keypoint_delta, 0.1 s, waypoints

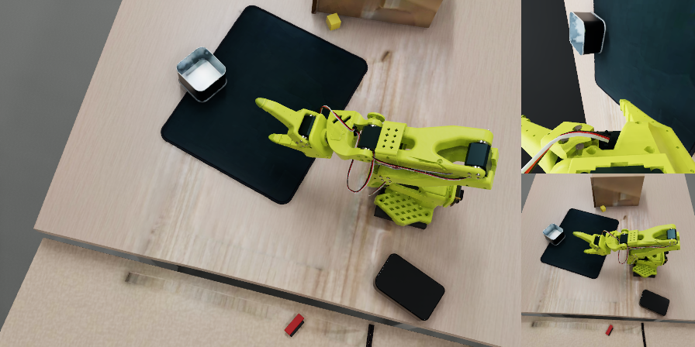R 16 751 314, -80 53 27, 48 84 -23, 88. Camera 825, 0 95 32, 100 0 0

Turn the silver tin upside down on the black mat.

R465520519519489540464474479
